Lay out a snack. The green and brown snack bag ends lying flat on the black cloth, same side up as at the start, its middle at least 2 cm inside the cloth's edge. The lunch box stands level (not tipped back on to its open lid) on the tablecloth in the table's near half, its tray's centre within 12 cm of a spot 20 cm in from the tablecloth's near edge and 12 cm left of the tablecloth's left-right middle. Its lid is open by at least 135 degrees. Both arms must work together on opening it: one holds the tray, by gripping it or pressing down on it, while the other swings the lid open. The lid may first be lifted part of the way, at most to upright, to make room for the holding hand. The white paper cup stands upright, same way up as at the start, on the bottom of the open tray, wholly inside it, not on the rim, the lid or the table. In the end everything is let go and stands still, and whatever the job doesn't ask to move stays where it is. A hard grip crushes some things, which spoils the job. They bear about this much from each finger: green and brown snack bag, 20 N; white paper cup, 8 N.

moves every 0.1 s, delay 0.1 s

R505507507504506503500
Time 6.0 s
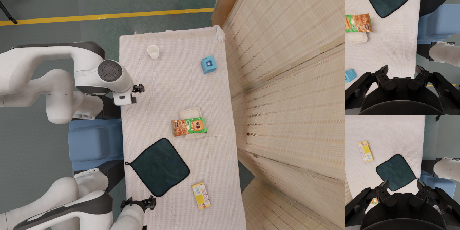C586 R465710171503600501400503491085e346627160 L449715296496600501400496492085e334627286

R511514514508512507500
R516518517509514509500
R517516516509514508500
R513513516509514508493
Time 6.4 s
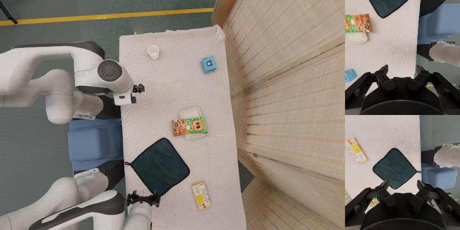C586 R469716176494599511401493509085e356623161 L449715296496600501400496492085e334627286

R513514516509514508493
R515516517509513508494
R515516517509513508500
R513515517509514508500
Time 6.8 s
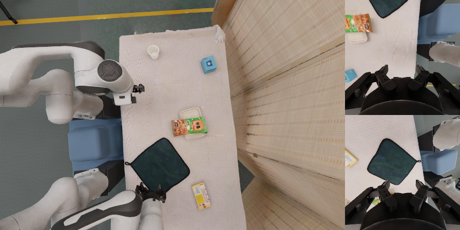C586 R474722183487595527406479528077e370620162 L449715296496600501400496492085e334627286

R514514517509514508500
R515515517509514508495
R515516517509514508495
R515516517509514507495
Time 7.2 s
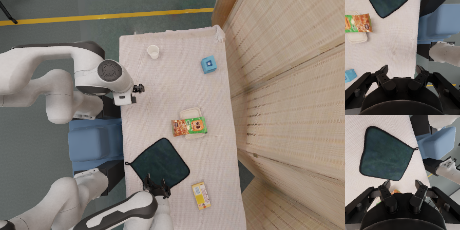C586 R480729189483589542418463543073e383620162 L449715296496600501400496492085e334627286

R514515517509513507500
R514515517509513508500
R515515517509514508500
R515515517509514508500
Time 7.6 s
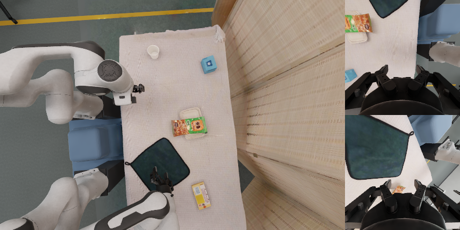C586 R485736196483580557433448553069e394621163 L449715296496600501400496492085e334627286

R515515517509514507500
R515515516509514507493
R515516516509514508493
R515516517509514508494
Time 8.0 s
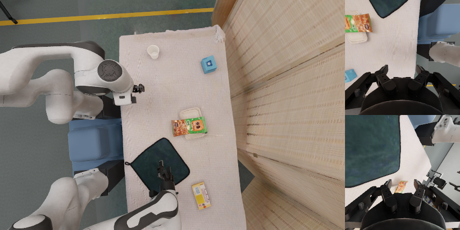C586 R491742203488570570452434558065e405623164 L449715296496600501400496492085e334627286

R516516517509514508500
R515516517509514507500
R515515517509514507500
R515515517509514507495
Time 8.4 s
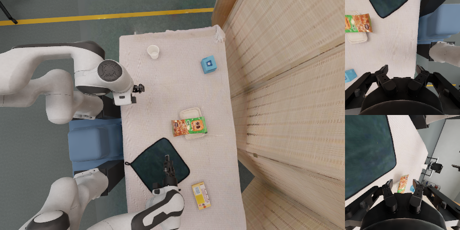C586 R497749210496559581473422556061e415627165 L449715296496600501400496492085e334627286

R515515516509514508495
R514515515508513507495
R512512513507510505500
R510509510506508504500
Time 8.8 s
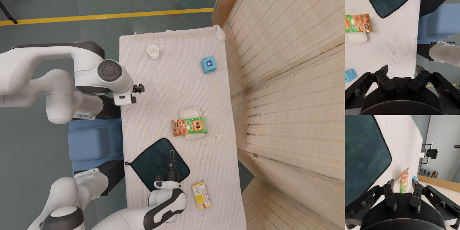C586 R502755216507549587493413549055e423631167 L449715296496600501400496492085e334627286

R506504505503504502500
R505504504502504502500
R506503505503505503500
R505506506503505503500
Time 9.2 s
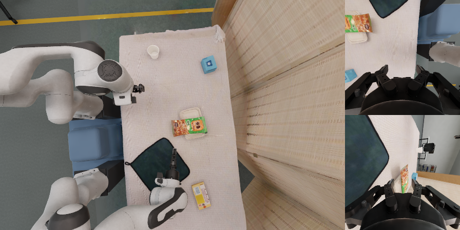C586 R505757219512545589500411545054e426633167 L449715296496600501400496492085e334627286

R504507505503504502500
R505504505503504501500
R505504505503504502500
R504504504502503502500
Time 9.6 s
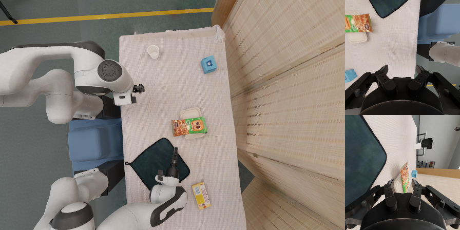C586 R506759221516542589506409541054e428635168 L449715296496600501400496492085e334627286

R503502502
R502500501
hold
hold
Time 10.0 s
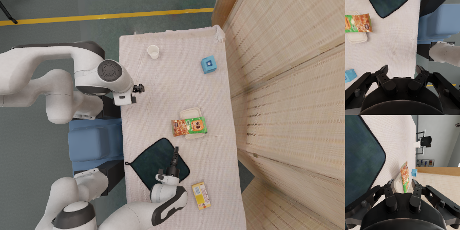C586 R507760221517541590508409540054e430637168 L449715296496600501400496492085e334627286

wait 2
R500509512505501499500
R500518524509501498500
R500520521507501498500
R503516520506501498495
R505509524507501498495
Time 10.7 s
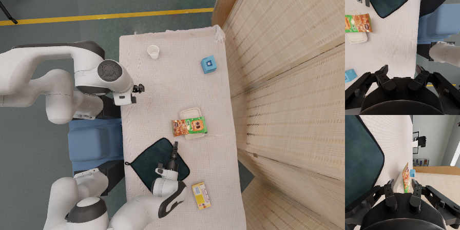C586 R507767229519532593507405531053e437643169 L449715296496600501400496492085e334627286

R501510519504500499500
R502510517
R506499519501501499500
R505499527
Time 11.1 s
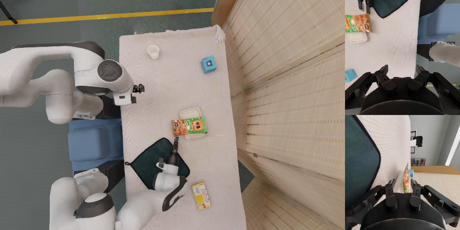C586 R509770237520526594506403526049e442647171 L449715296496600501400496492085e334627286

R503504524
R504502512
R504500508
R502501509
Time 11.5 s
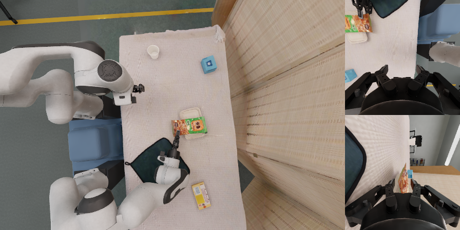C586 R510770246521526594506403525049e442649174 L449715296496600501400496492085e334627286

R502501512
R503501510
R502501507
R501501503
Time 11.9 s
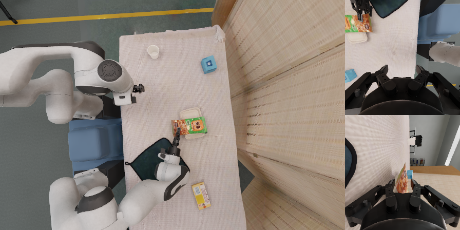C586 R511770250521526594506403525049e443649176 L449715296496600501400496492085e334627286

R500501501500500500483
R500500500500500500483
R500500500500500500487
hold
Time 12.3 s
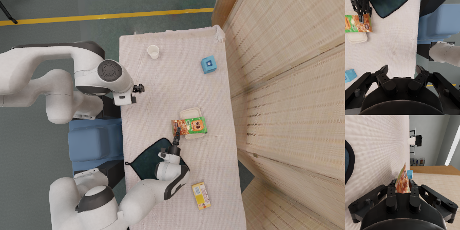C586 R511770251521526594506403525034e443650176 L449715296496600501400496492085e334627286

hold
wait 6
R500499500500499498491
R500498500501499495491
R500496500502500494486
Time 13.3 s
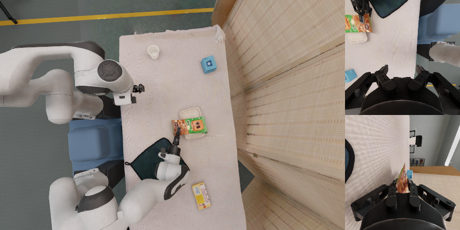C586 R511770251521525595504403525026e443650176 L449715296496600501400496492085e334627286

R500496500503500494493
R499496500503500497495
R500497499503500499500
R500498500
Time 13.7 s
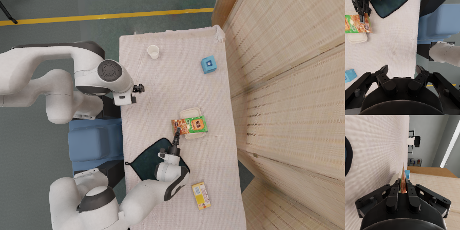C586 R511769251522520595498402521015e444650175 L449715296496600501400496492085e334627286

hold
hold
hold
hold
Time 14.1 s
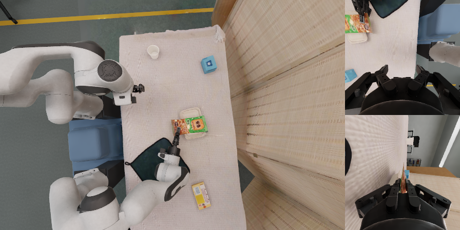C586 R511768251522519596498402520015e444650175 L449715296496600501400496492085e334627286

R500485500503500498500
R500471500506500497500
R499462498507499497500
R498464498506499498500
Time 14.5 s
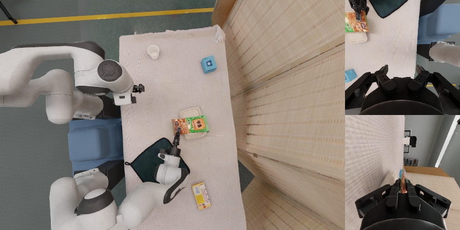C586 R512760251522513597495401514015e442648174 L449715296496600501400496492085e334627286

R498481500503499499500
R498496500
R498503500
hold
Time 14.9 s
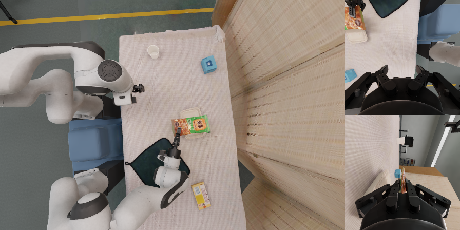C586 R511754251522509597494401511015e439645172 L449715296496600501400496492085e334627286

hold
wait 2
R492500487499497500500
R484500474498495501500
R480498465498494501500
